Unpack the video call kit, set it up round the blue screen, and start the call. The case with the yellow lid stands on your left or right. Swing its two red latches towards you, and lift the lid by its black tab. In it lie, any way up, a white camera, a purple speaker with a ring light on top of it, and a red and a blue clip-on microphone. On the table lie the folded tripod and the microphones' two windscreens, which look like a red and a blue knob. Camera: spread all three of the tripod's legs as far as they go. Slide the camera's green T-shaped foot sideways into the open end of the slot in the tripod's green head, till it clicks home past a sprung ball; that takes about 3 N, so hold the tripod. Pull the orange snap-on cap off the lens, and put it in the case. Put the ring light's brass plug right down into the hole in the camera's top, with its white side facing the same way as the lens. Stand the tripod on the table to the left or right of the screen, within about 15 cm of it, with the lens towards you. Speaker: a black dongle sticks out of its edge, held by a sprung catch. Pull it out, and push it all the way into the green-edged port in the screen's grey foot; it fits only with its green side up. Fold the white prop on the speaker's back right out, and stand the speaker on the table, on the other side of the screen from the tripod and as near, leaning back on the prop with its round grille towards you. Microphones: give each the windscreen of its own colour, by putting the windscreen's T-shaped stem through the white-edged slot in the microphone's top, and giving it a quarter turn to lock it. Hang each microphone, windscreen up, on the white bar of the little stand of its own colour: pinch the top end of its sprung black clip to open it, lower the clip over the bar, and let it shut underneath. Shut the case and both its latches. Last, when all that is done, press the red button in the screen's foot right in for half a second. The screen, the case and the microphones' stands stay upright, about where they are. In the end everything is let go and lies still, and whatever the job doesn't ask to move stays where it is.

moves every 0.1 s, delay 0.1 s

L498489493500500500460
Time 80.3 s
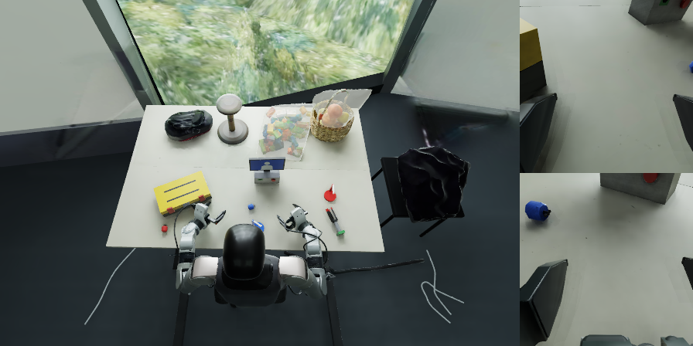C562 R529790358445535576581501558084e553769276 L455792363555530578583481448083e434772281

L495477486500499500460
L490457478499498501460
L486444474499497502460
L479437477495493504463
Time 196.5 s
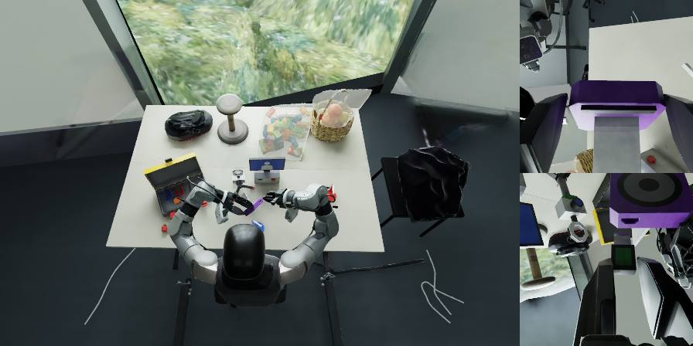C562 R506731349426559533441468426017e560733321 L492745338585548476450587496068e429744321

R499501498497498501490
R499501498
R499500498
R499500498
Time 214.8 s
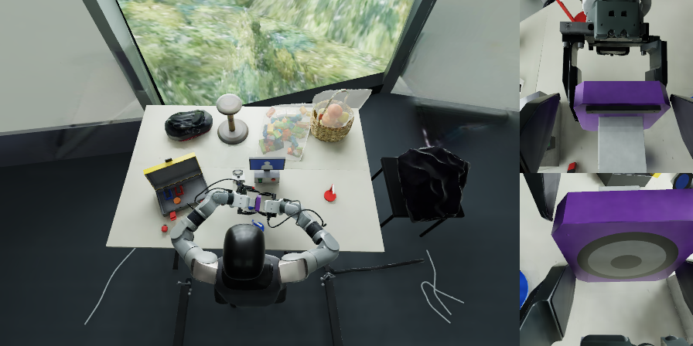C562 R499779362416542534514457589068e563752307 L501768356588546506485541410079e430752318

L493497500
L487493499
L478488498
L475483495
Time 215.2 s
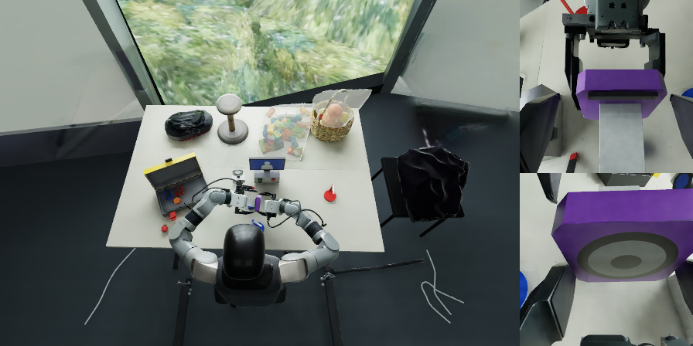C562 R499779362416542534515457589068e564752306 L497768357588548507485541410079e428751317

R515501500497508500490 L484487496
R529503501493515500490 L495492497
R547503506487529502490 L502496498
R556501512484538504490 L502498498
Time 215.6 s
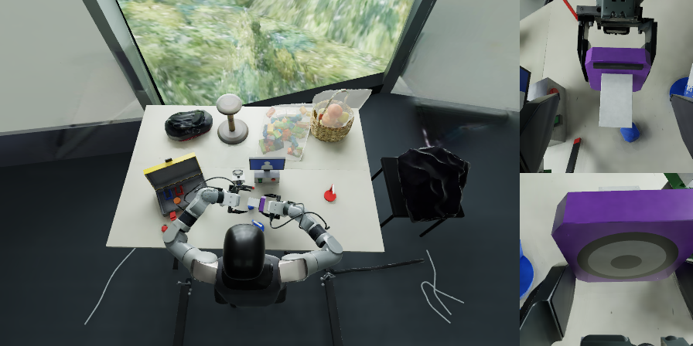C562 R506781361421545542525462589068e566751303 L491764356588547507485541410079e425749315

R558503516481543504490 L501499499
R554502520481544504490 L501499499
R547504525480545503490
R544508526479545503490
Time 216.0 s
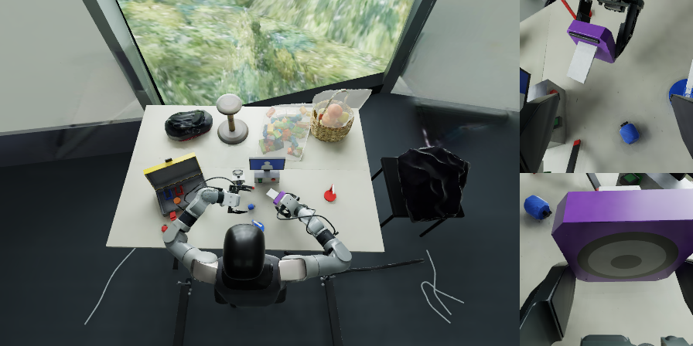C562 R526783367448554566569481570068e570746298 L491764356588547506485541410079e425749315

R535509529478545503490
R533512531477546502490
R525513534476545502490
R523515536475546502490
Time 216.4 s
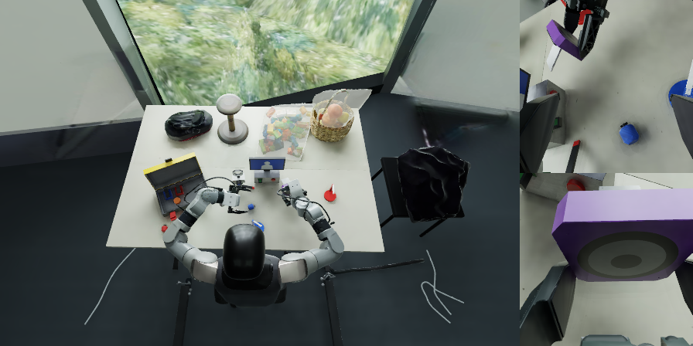C562 R536784379483569571596496527068e564748309 L491764356588546506485541410079e425749315

R516514532479539501490
R512514527482533500490
R512519513489520499490
R512523504494511498490
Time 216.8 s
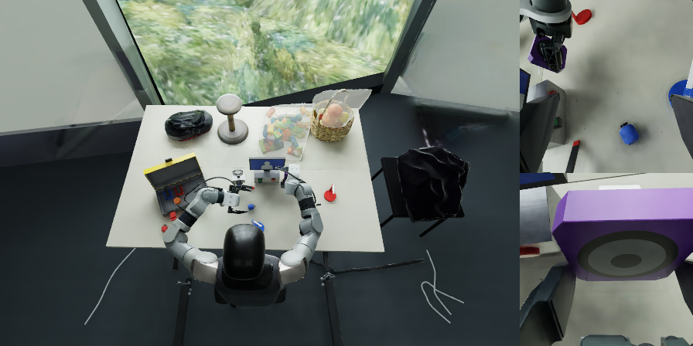C562 R537788391506583555599502485068e549746325 L491764356588546506485541410079e425749315

R512516500499504497490
R504505502
R503499503
R502498503
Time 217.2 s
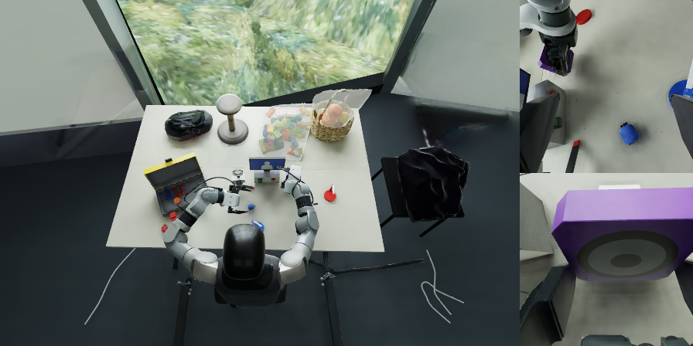C562 R539793390511585551598500479068e546746327 L491764356588546506485541410079e425749315

R502497502
R501496503
R501496502
R501497502
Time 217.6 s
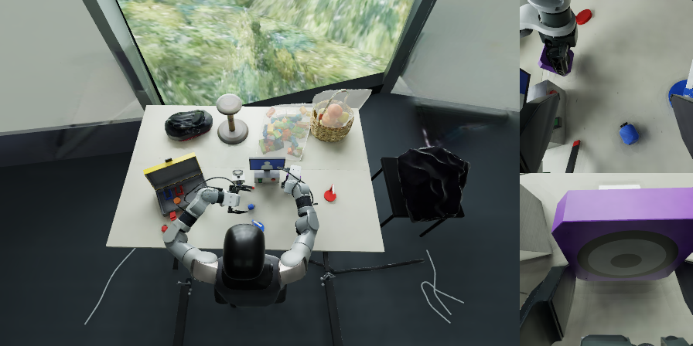C562 R539793391511585551598500479068e546746327 L491764356588546506485541410079e425749315

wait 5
R500503500
R500506499
R500506499
R499509498
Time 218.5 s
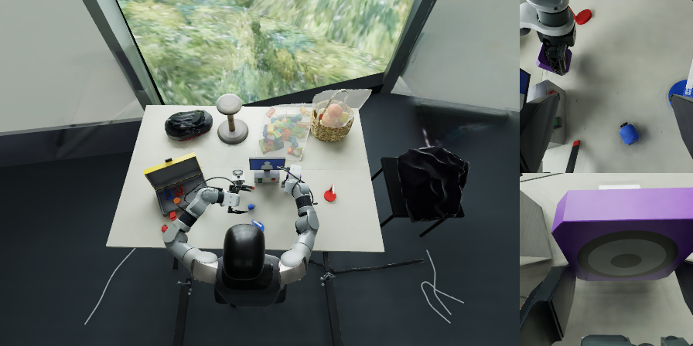C562 R540793391512584552598499479068e545746327 L491764356588546506485541410079e425749315

R498510498
R499510498
R499510498
R499511498
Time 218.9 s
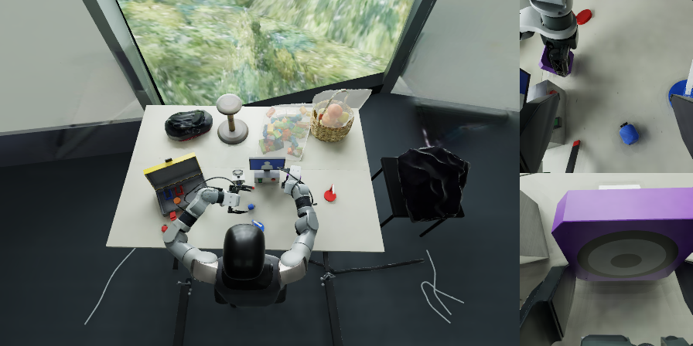C562 R540795391512584552598499479068e545746327 L491764356588546506485541410079e425749315

R499510498
R499510497
R499511497
R499511496
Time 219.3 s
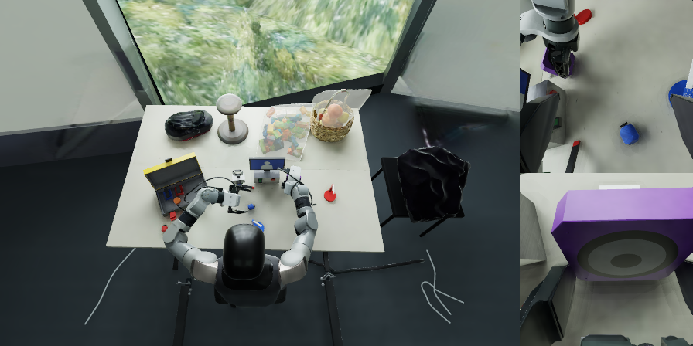C562 R540796392512584553598499479068e545747327 L491764356588546506485541410079e425749315

R500500500500500500490
R500500500
hold
hold
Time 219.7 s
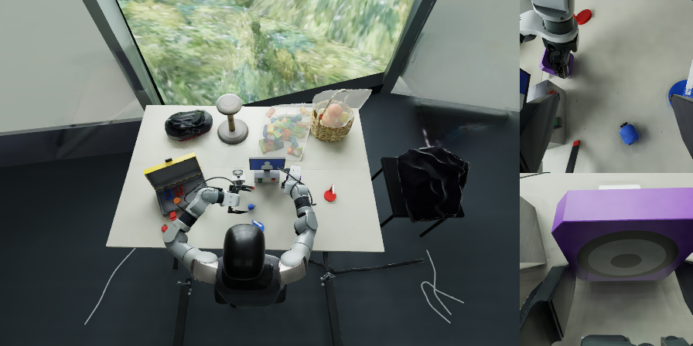C562 R540796392512583554598499478068e544747327 L491764356588546506485541410079e425749315

R498502499
R498502499
R499501499
hold
R499501499500500500516 L500500500500500500471
